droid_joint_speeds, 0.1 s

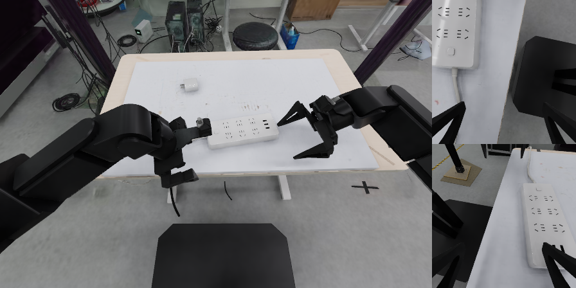R joints -30 41 33 -82 -60 84 44, 453 -163 81, -18 82 -54, 98 22 0, 99. L joints 26 -39 -46 123 54 -18 -82, 396 90 82, 10 -43 -90, -98 -21 0, 99. Torso joints 120. Base. Camera 217 27 469, 50 0 -87, 0 -100 0

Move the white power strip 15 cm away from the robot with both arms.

[0.00, 0.00, 0.00, 0.00, 0.00, 0.00, 0.00, 0.01, 0.00, 0.00, 0.00, 0.00, 0.00, 0.00, 0.00, 0.01, 0.000, 0.053, -0.003, -0.01]
